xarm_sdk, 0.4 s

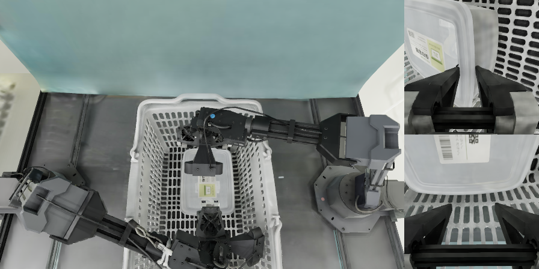R 141 -12 121, 10 -1 -99, 2 100 -1, 50. L -65 -20 116, 60 2 -80, -80 0 -60, 18. Camera -142 8 840, 40 -2 -92, 0 -100 2
right.set_servo_cartesian([140.9, -11.5, 120.8, -179.5, 5.8, 178.7])
right.set_gripper_position(671)
left.set_servo_cartesian([-65.0, -19.8, 115.7, -142.9, 1.1, -89.3])
left.set_gripper_position(241)

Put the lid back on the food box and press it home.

right.set_servo_cartesian([148.8, -10.6, 121.5, -179.4, 9.4, 181.3])
right.set_gripper_position(733)
left.set_servo_cartesian([-64.4, -20.4, 103.5, -142.6, 0.8, -89.1])
left.set_gripper_position(72)
